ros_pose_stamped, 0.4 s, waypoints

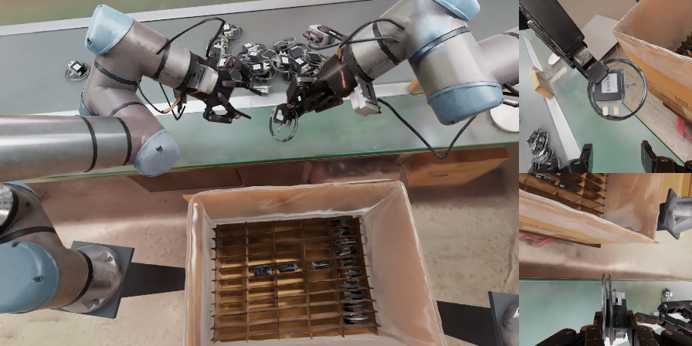R 386 53 244, -12 65 -75, -25 71 65, 27. L 413 147 218, 12 -68 -72, -81 36 -47, 52. Camera 50 52 737, 35 10 -93, 12 -99 -6
right_pose: {position: {x: 0.3859, y: 0.0533, z: 0.2439}, orientation: {x: 0.141, y: -0.926, z: -0.351, w: 0.009}}
right_gripper: {position: 0.0269}
left_pose: {position: {x: 0.4133, y: 0.1465, z: 0.2178}, orientation: {x: 0.443, y: -0.815, z: 0.354, w: 0.118}}
left_gripper: {position: 0.0523}

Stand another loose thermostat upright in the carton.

right_pose: {position: {x: 0.2316, y: 0.0378, z: 0.2807}, orientation: {x: 0.376, y: -0.896, z: -0.232, w: -0.052}}
right_gripper: {position: 0.0001}
left_pose: {position: {x: 0.4242, y: 0.2615, z: 0.1953}, orientation: {x: 0.406, y: -0.864, z: 0.287, w: 0.078}}
left_gripper: {position: 0.0522}
